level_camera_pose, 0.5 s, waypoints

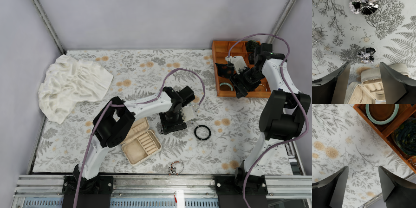R 364 846 560, -25 93 25, 75 2 67, 55. L 24 934 430, 9 100 1, 20 -1 -98, 54. Camera 971, -2 86 51, 100 2 0
R591712390475593525575502567055 L506733357509600501520499402054

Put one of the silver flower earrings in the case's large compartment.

R591712390474593525574502567055 L506739357508600501521499402052
